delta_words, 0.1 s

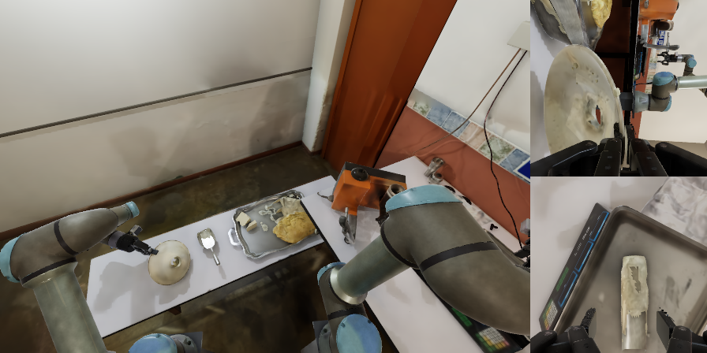R 783 740 260, 0 100 0, 63 0 78, 64. L -534 1009 419, 95 8 -29, 8 -100 -2, 6. Camera 1173, -2 76 65, 100 2 0

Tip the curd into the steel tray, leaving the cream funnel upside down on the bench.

R right 0 close 1 L left 3 down 9 tipright 1 close 6
